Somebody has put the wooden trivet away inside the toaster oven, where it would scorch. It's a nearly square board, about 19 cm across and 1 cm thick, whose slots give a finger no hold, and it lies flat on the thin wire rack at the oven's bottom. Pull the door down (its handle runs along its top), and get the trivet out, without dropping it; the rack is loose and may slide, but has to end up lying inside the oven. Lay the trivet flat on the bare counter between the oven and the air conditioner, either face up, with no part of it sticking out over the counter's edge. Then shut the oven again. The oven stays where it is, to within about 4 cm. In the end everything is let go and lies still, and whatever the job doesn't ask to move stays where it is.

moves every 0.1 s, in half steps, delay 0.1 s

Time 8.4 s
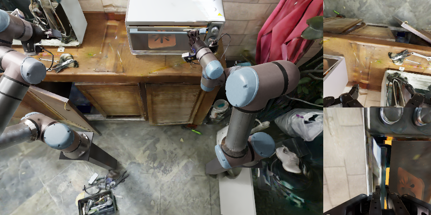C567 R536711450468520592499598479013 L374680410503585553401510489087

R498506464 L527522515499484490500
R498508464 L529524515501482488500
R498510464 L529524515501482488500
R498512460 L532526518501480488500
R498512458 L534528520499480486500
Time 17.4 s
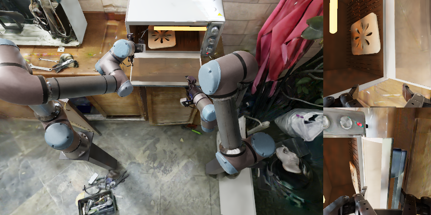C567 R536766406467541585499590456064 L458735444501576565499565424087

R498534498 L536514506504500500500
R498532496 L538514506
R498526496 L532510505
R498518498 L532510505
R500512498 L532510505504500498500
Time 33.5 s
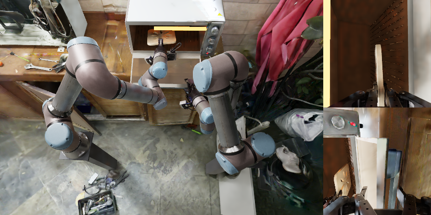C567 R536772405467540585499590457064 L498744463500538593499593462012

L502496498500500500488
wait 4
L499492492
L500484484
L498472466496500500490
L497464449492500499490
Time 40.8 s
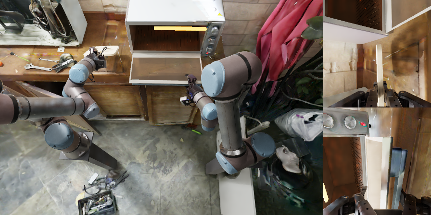C567 R535761406467541585499590457064 L407737434500559581499581441012

R503450512 L500522542508500499490
R503448512 L500524542508500499490
R503448512 L498524542508500499490
R501448512 L498524542508500499490
R501460510 L498518534506500501490
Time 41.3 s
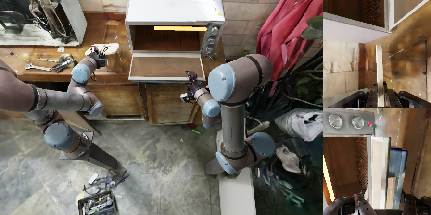C567 R536754408467541585499590457064 L407741440501556583500583444012

R501460512 L498518534506500501490
R501460514 L498518534506500501490
R500456518 L500520538508500499490
R502454520 L500522540508500499490
R502452520 L500522542508500499490
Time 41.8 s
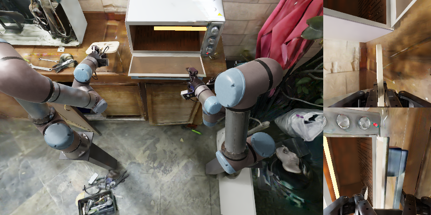C567 R536748410467541585499590457064 L406744445500553585499585447012

R502450522 L500524542508500499490
R502450522 L498524542508500499490
R502450522 L498524542508500499490
R502460518 L498518534506502501490
R502462518 L498518534506502501490
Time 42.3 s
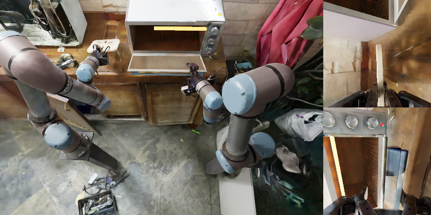C567 R536741413467541585499590457064 L406748451501550587500587450012

R502462520 L498518534506500501490
R501460524 L500520538508500499490
R501458526 L500522540508500499490
R501456528 L500524542508500499490
R501456528 L498524542508500499490
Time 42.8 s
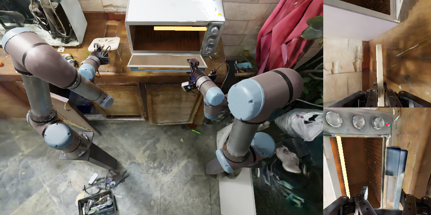C567 R536736415467541585499590457064 L406751456501547588499588453012

R502464522 L499518532506500499490
R501466526502500500510 L499518532506500499490
R501466528502500500510 L498520534506500501490
R501466532502500500510 L498522538506500501490
R502464536502500500510 L498524540508500501490
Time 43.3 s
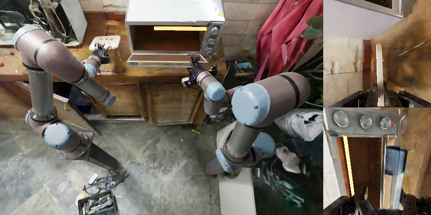C567 R536730420467540585499590457072 L405755462501543590500590457012

R502464536 L500524542508500499490
R502462538 L500524542508500499490
R502462538 L500524542508500499490
R500462538 L498524542508500499490
R501470530 L498518534506500501490
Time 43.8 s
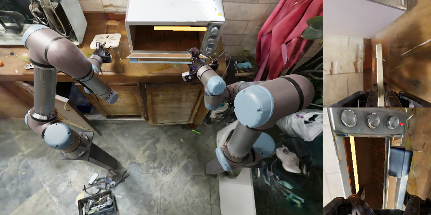C567 R536726425467540585499590457074 L405758468501540592500592460012

R501472530 L499518532506500501490
R501472530 L499520532506500501490
R500470536500500500506 L499522530506500499490
R500470538500500500506 L499524528
R501476532500500500506 L500518520
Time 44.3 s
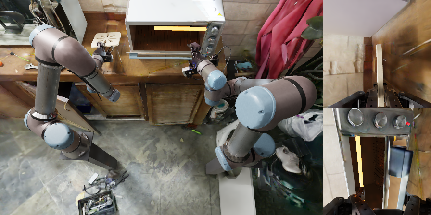C567 R536722430467540585499590457074 L404762473500537593500593463012

R501476532502500500508 L501518514
R502476534 L501518510
R501480528 L501514506
R501480532500502500505 L501510506502502500514
R502480534 L501506508500502500508
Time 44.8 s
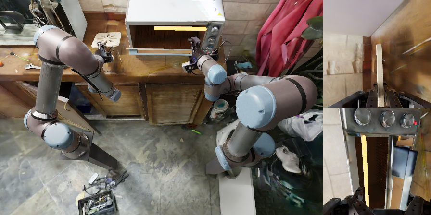C567 R535719434467540585499591458082 L404765474501536593500593464012

R501484528 L501502506500502500508
R503482530500500500506 L502512504494500501516
R502482534 L502524502486500501514
R502480538 L502536500478500500505
R502478542 L502540498474500499508
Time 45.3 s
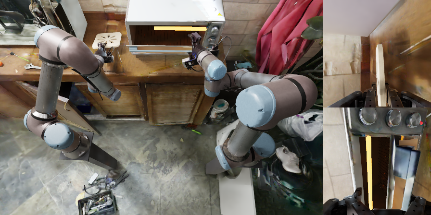C567 R535716438467540586499590457086 L404767475501539592499592461021

R502482534 L502530498480500500500
R502482534 L502532496476500499500
R502482536 L500532496472500499500
R501486528 L500524498476500499500
R501486532 L500526496474500499506
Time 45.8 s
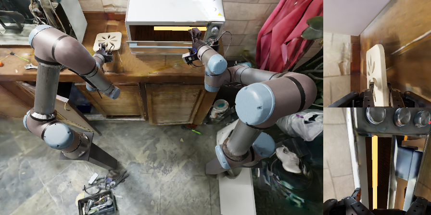C567 R536713444467540585499591458088 L404772475501550587499587450028

R502486536 L501526494472500501506
R501490530 L502518496478500500506
R502488534 L501512486482500500508
R502488536 L501504476488500499505
R502488540 L502500466490500499500
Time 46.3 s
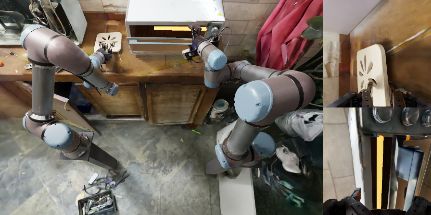C567 R536711449467540585499591458088 L404776473501561579499579439034

R503488545 L500498458492500499500
R502490536 L504498466
R502492536 L502492464
R502492538 L502486464496500500500
R503494532 L501486470
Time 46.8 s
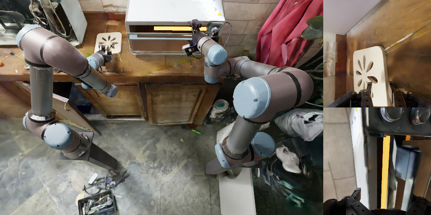C567 R536710455467540586499591458088 L404776468501564577499577436036

R503494530 L503478474496500500506
R503496528 L503470476496500500506
R501496528 L502464478496500500506
R501496526 L502462480498500500506
R501498524 L502460482498500500525
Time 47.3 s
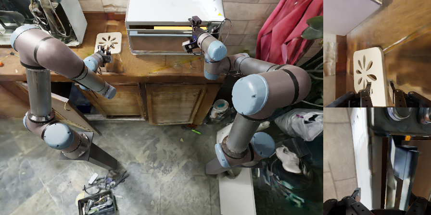C567 R536709458467540586499591458088 L404773464501565576499576435040

R502498522 L502458482496500500522
R502498520 L502456484496500500522
R502498518 L502456484496500500522
R502498516 L501456486496500500514
R502498516 L501460486
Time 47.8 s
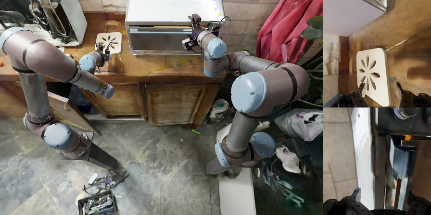C567 R536709462467540586499591458088 L404767462501566575499575434064

R502498514 L501466488
R503500512 L503468490498500500524
R501500512 L503470490498500500524
R501500510 L503472490496500500524
R501500510 L501474492496500500524
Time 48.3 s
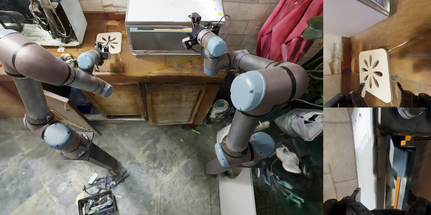C567 R536708464467540586499591458088 L404761460501567574499574433072

R501500510 L501476492498500500515
R501500508 L501478492
R501500508 L503480494
R501500508 L503482494498500500500
R501500506 L503484494
